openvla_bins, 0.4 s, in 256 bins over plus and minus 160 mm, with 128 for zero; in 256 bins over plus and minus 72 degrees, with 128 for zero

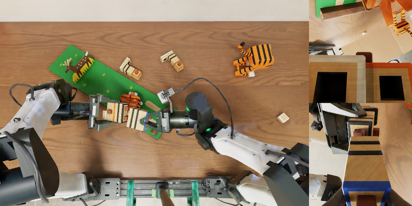R -32 58 629, -97 5 23, 23 -6 97, 31. L -127 30 643, 92 5 40, 9 -99 -9, 63. Camera 784, 0 -33 -95

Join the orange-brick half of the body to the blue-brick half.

129 129 129 128 128 128 0 128 127 128 128 128 128 63
